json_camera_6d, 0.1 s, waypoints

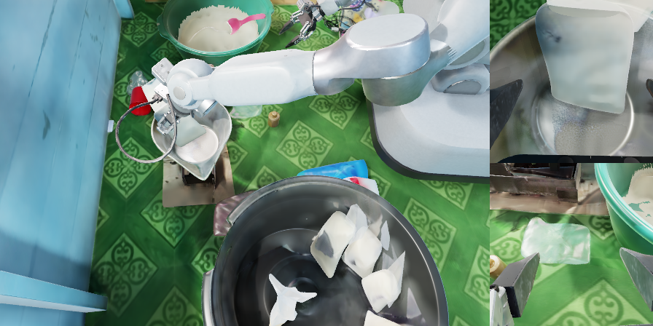R 142 -448 1137, -75 48 46, -27 -85 45, 72. L -194 -124 898, -31 12 94, 65 -70 30, 100. Camera 1015, 1 -47 -88
{"right": {"position": [0.142, -0.448, 1.137], "rotation": [-0.611, -0.214, -0.762, -0.266, -0.851, 0.452], "gripper": 0.072}, "left": {"position": [-0.194, -0.124, 0.898], "rotation": [-0.696, -0.705, -0.139, 0.649, -0.700, 0.298], "gripper": 0.100}}

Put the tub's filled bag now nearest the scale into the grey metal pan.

{"right": {"position": [0.142, -0.449, 1.137], "rotation": [-0.612, -0.214, -0.762, -0.266, -0.851, 0.452], "gripper": 0.072}, "left": {"position": [-0.170, -0.127, 0.860], "rotation": [-0.704, -0.700, -0.123, 0.646, -0.702, 0.300], "gripper": 0.101}}
